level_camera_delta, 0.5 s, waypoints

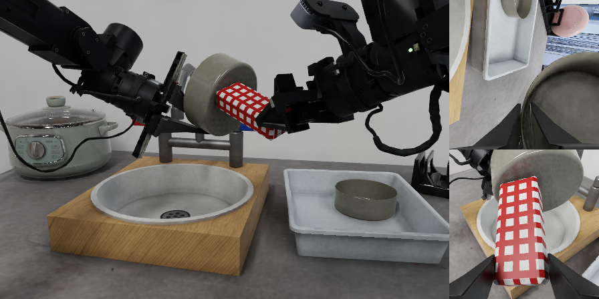R 64 82 454, -61 43 66, 74 1 67, 46. L -28 115 559, 90 43 -2, 43 -90 9, 8. Camera 311, 0 26 97, 100 0 0

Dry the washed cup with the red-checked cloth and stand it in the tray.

R506532527510495508454 L501501499500501500492
